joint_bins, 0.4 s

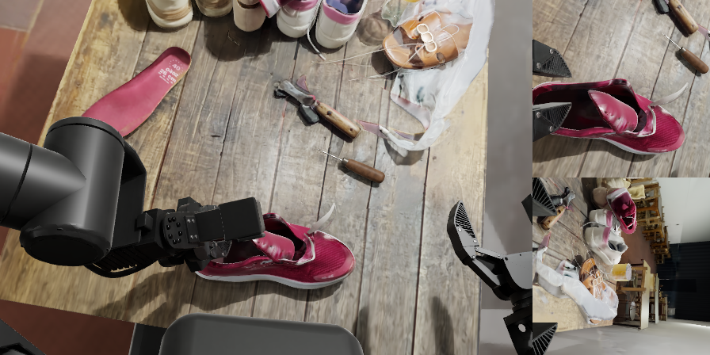R joints 29 -9 -52 -161 -37 58 31, 372 -328 217, 93 27 -27, 27 -96 -2, 108. L joints 35 140 43 -152 124 29 27, 252 60 130, 23 -33 -91, -93 -36 -10, 32. Camera 144 30 859, 28 -4 -96, 16 -98 8

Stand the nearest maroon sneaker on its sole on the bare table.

128 128 128 128 128 128 128 255 157 141 122 138 109 113 138 75
